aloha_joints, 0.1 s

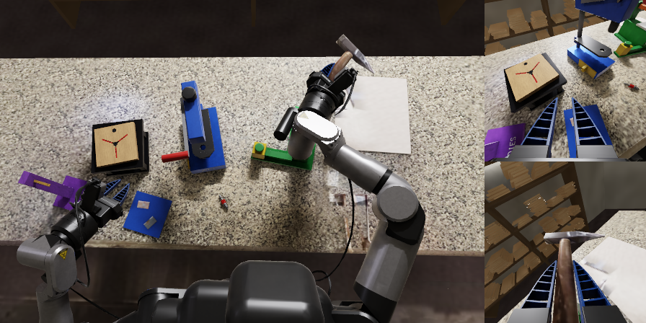R joints -101 -48 84 -78 -30 76 28, 681 -229 233, 85 -42 -31, -52 -76 -39, 31. L joints 28 57 56 -123 -82 -68 -64, 341 408 150, 74 -32 -59, -40 -92 -1, 27. Camera 147 1 1083, 28 5 -96, 2 -100 -4
[0.490, 0.994, 0.974, -2.154, -1.431, -1.181, -1.115, 0.26, -1.758, -0.844, 1.468, -1.368, -0.530, 1.334, 0.488, 0.30]

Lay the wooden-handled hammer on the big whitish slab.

[0.490, 0.994, 0.974, -2.154, -1.431, -1.181, -1.115, 0.25, -1.754, -0.848, 1.470, -1.371, -0.532, 1.327, 0.483, 0.00]
